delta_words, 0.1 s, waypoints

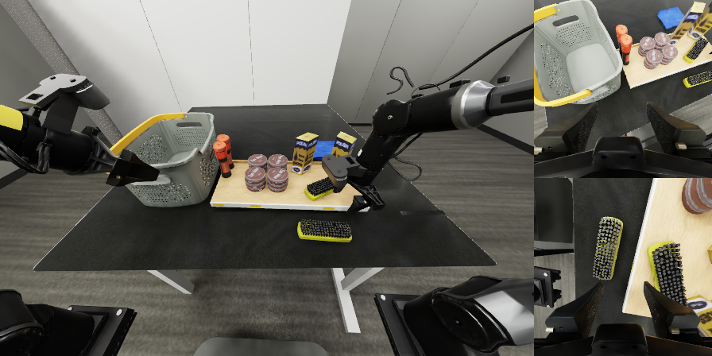R 209 340 273, -13 99 -3, -17 1 99, 69. L -256 188 234, 22 80 56, 93 0 -37, 83. Camera 439, -1 68 73, 100 1 0

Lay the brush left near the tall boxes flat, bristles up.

R right 4 up 2 away 102 tipaway 2 ccw 18 tipright 7 open 11 L right 1 away 1 tipaway 0 open 2
